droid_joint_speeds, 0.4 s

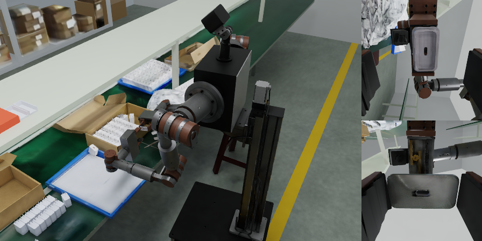R joints -88 104 110 -75 75 94 80, 496 -16 198, 0 100 -1, -99 0 13, 47. L joints -94 -109 82 -90 -72 86 -9, 498 49 196, 0 -100 0, 14 0 99, 59. Torso joints 581. Base. Camera -246 1326 1286, 30 -77 -56, -93 -37 0

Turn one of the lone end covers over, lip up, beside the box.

[0.00, 0.00, 0.00, 0.00, 0.00, 0.00, 0.00, 0.42, 0.04, 0.07, 0.30, 0.02, -0.07, -0.28, -0.05, 0.39, 0.000, 0.000, 0.000, 0.000]
